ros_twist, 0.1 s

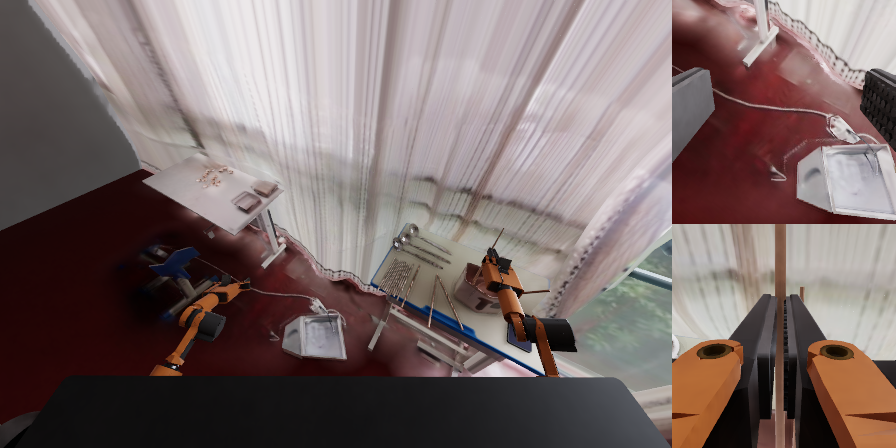R 555 -535 248, 90 -36 -25, -37 -93 -1, 3. L 553 401 70, 74 2 -67, 2 -100 0, 72. Base. Camera 56 1 883, 71 1 -70, 0 -100 -1

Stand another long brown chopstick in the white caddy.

right_twist: {linear: {x: -0.014, y: 0.010, z: -0.126}, angular: {x: 0.00, y: 0.00, z: 0.00}}
right_gripper: {position: 0.000}
left_twist: {linear: {x: 0.000, y: 0.000, z: 0.000}, angular: {x: 0.00, y: 0.00, z: 0.00}}
left_gripper: {position: 0.072}
cmd_vel: {linear: {x: 0.000, y: 0.000}, angular: {z: 0.00}}
